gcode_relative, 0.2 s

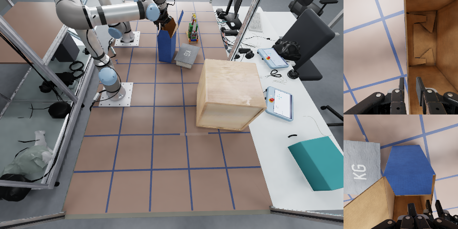R 402 17 355, 9 36 -93, -97 25 0, 0. L 364 106 275, -3 -3 -100, 95 -30 -2, 21. Camera 421 -1124 993, 3 49 -87, 100 -3 2

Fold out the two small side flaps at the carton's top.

T2 G91 G1 X0.1 Y0.1 Z2.1 A0.0 B0.0 C0.0 S20.1
